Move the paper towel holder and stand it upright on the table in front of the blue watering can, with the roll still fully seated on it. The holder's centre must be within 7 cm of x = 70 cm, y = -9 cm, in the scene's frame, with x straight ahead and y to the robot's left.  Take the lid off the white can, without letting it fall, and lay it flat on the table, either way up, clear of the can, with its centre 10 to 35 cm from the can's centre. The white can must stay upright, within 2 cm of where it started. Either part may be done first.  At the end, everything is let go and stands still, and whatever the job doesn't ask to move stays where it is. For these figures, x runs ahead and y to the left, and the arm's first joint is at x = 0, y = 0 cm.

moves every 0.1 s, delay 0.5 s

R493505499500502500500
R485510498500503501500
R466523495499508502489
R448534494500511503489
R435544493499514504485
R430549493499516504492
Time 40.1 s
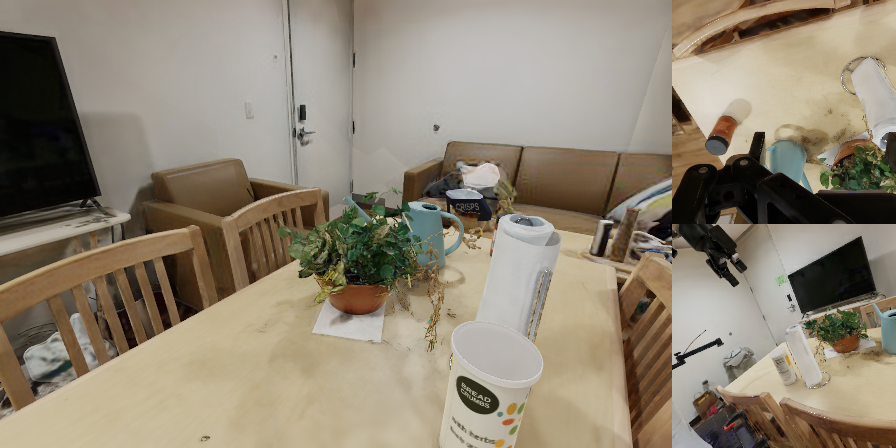C521 R625489339493596528419511443087e678441211

R429551493499517504487
R429551494499517504492
R429550494499517505486
R428550494498517505492
R430551495498517505486
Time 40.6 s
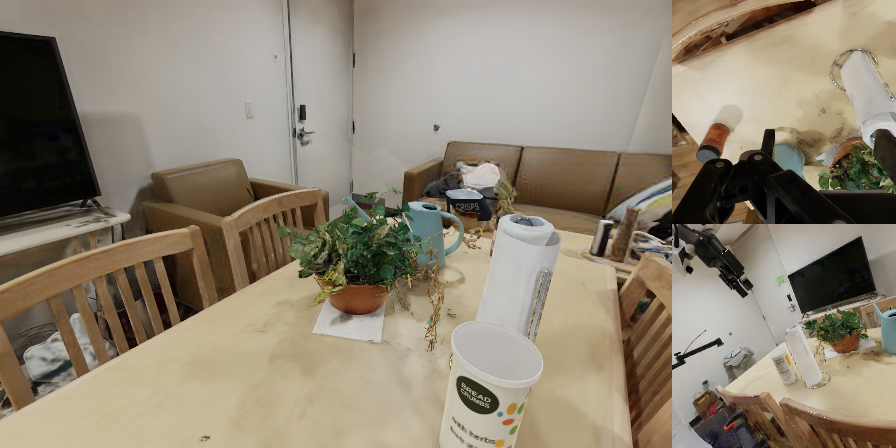C521 R608500336494596528412508453068e674438214

R432551496498517505492
R448551504498513504491
R462550512498508503500
R479540517499505502500
R488530519500503501500
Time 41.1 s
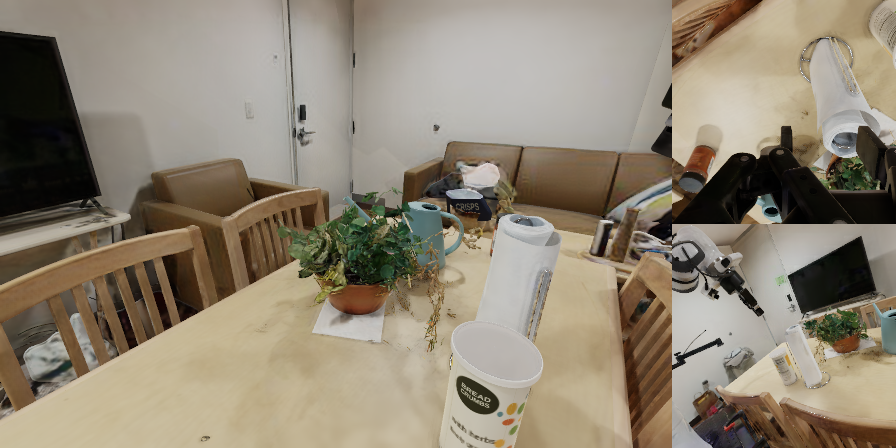C521 R585517332496596529405505470052e664431223

R493515515
R494504511
R494497508
R495495507
R496495506
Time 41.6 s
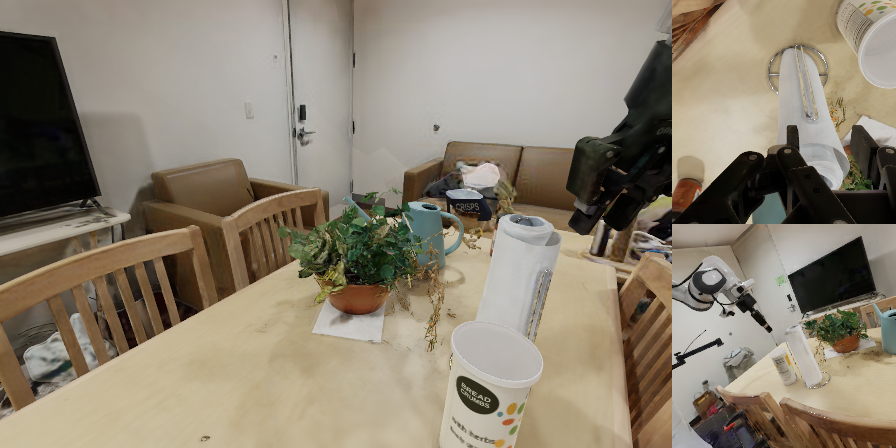C521 R570538332496596526402501482043e651426237

R498497505
R499499504
R500500502
hold
hold
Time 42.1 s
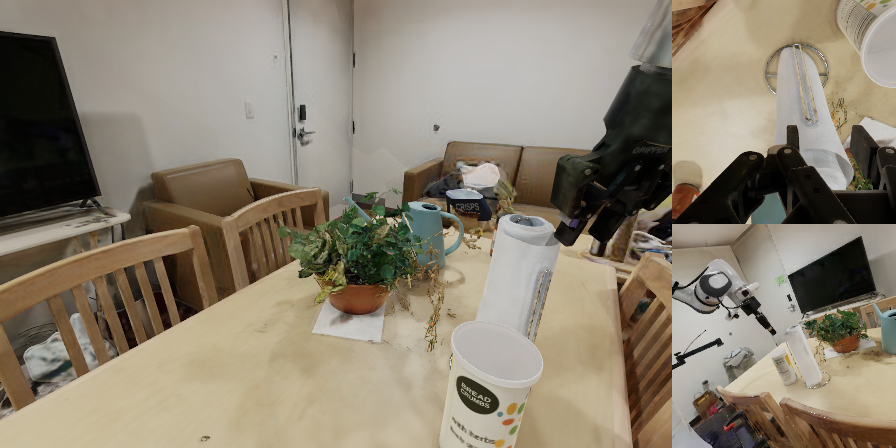C521 R569539333496596527402500482043e648426241

hold
hold
R499509502
R499518504
R499532507
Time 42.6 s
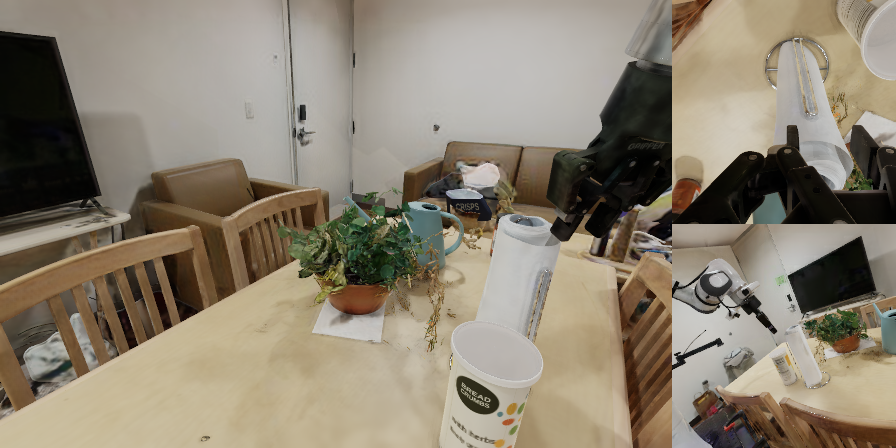C521 R568539334496596527401500483043e647426242

R500543509499499500500
R501548509
R500550509
R500542507
R499535505
R499525504
R498517504
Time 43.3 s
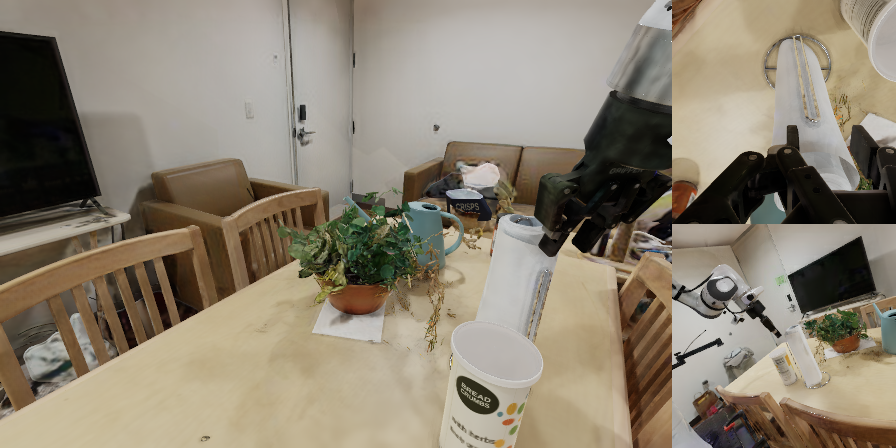C521 R568548337496596528402501482043e644426249

R498510503
R498504502
R499501501500500500460
R500500501500500500460
R501500500500500500461
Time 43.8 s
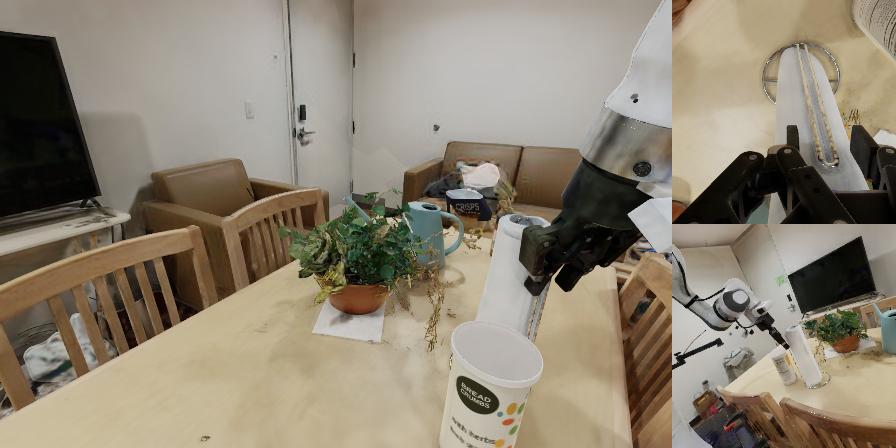C521 R568561340495596527402500482043e640427262

R502500500500500500471
R502501500500500500481
R502501500500500500491
R502501500500500500491
R502501500500500500491
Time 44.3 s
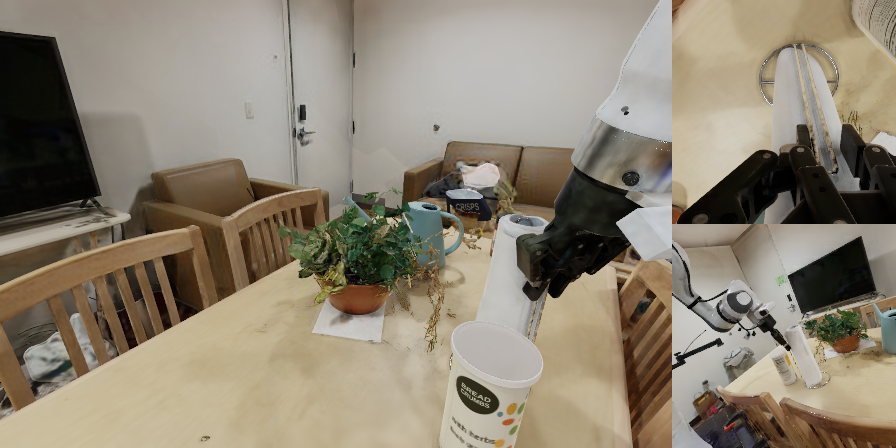C521 R567562340495596527402500482019e639427265

R502495500
R502489500
R502478500
R502468499
R502465499
R502465498
R502472497
R503479497
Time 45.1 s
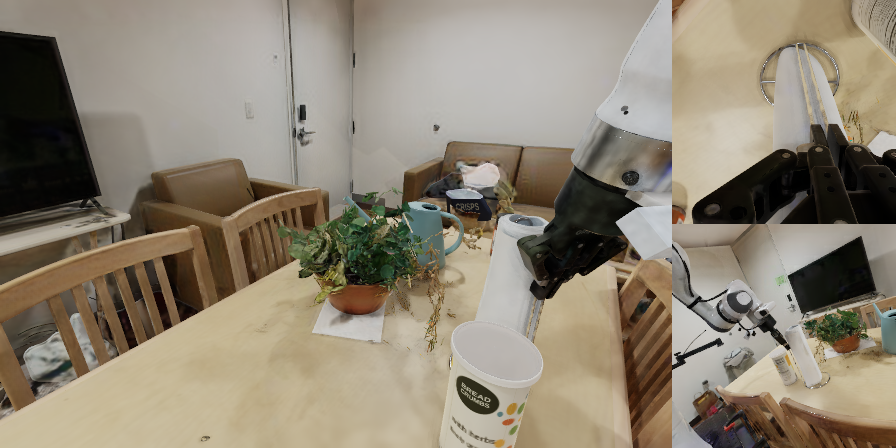C521 R567562341494596526402499483009e639427264

R503485497
R503488497
R503488497
R503488497
R502489498
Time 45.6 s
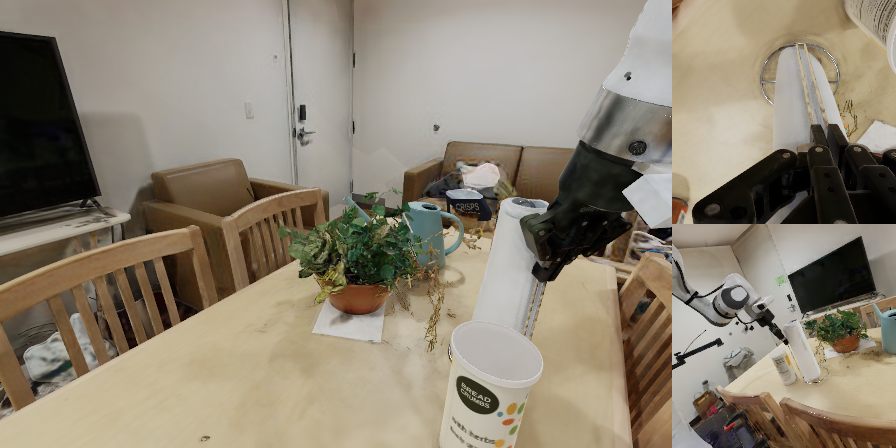C521 R567556341494596527402498483008e640426259

R501491499
R501494499
R501498500
hold
R501503500
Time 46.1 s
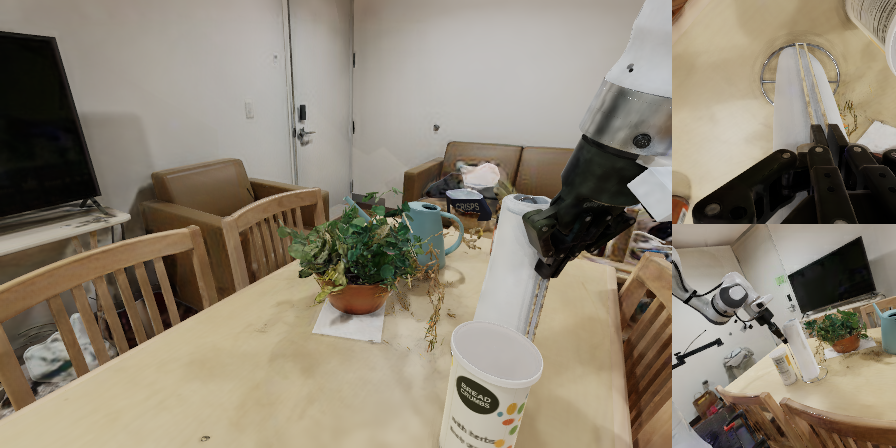C521 R567554340495596527402499482008e641426257

R500503500
R500503499
R500503499
R500503499
R499503500
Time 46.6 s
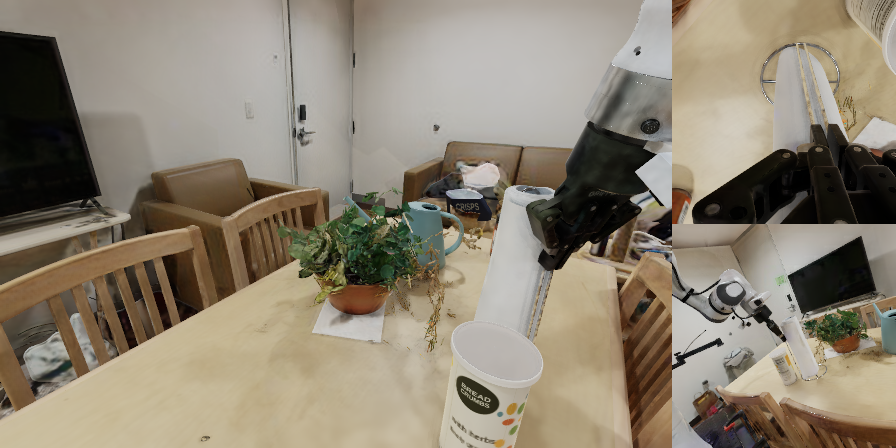C521 R567551340495596527402500482008e642426255

R499502500
R498502501
R498501501
R498501501
R498500501
R498500501
R498499502
R498499502
